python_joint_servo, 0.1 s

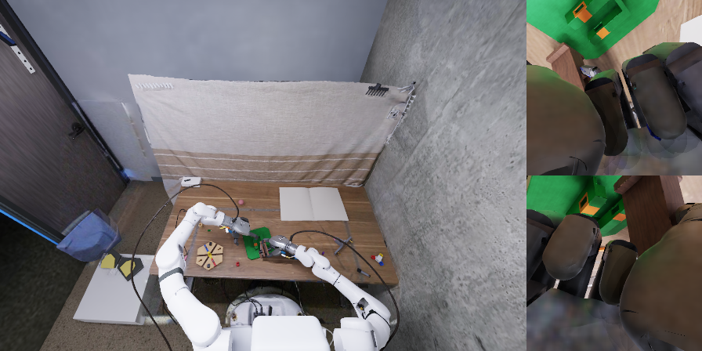R joints -40 -48 -44 -111 -18 0 17, 465 41 100, -18 68 -71, -97 -24 1, 41, tips -16 -142 237, -15 -191 238, 4 -138 136, 28 -137 128, 36 -151 114. L joints -23 48 88 -66 55 -70 13, 504 151 166, 0 -1 -100, 33 -95 1, 95, tips -67 117 222, -70 226 219, -24 140 124, -1 144 121, 16 150 113. Camera -42 73 1317, 67 -2 -74, -2 -100 1
right.servo_j([-0.696, -0.831, -0.762, -1.932, -0.318, -0.001, 0.296])
right.gripper.move(0.041)
right.move_thumb(-0.016, -0.142, 0.237)
right.move_index(-0.015, -0.191, 0.238)
right.move_middle(0.004, -0.138, 0.136)
right.move_ring(0.028, -0.137, 0.128)
right.move_little(0.036, -0.151, 0.114)
left.servo_j([-0.406, 0.843, 1.531, -1.155, 0.954, -1.214, 0.223])
left.gripper.move(0.095)
left.move_thumb(-0.067, 0.117, 0.222)
left.move_index(-0.070, 0.226, 0.219)
left.move_middle(-0.024, 0.140, 0.124)
left.move_ring(-0.001, 0.144, 0.121)
left.move_little(0.016, 0.150, 0.113)

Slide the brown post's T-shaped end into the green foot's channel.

right.servo_j([-0.662, -0.795, -0.789, -1.865, -0.330, 0.038, 0.293])
right.gripper.move(0.000)
